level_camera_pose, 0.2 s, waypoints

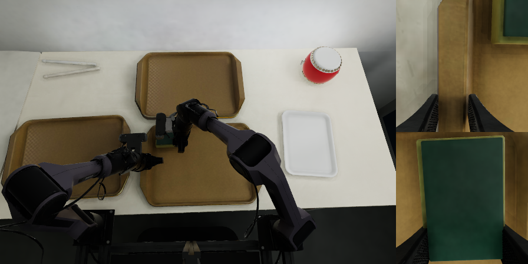R -56 908 331, -22 97 -3, -2 3 100, 56. L -171 904 235, 8 96 25, 99 -9 4, 27. Camera 942, 2 93 36, 100 -2 0
R486727333478597497498503600056 L457726309508596525599491504027

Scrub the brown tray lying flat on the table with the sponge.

R485726334476597499496500600016 L457726309508596525599491504000
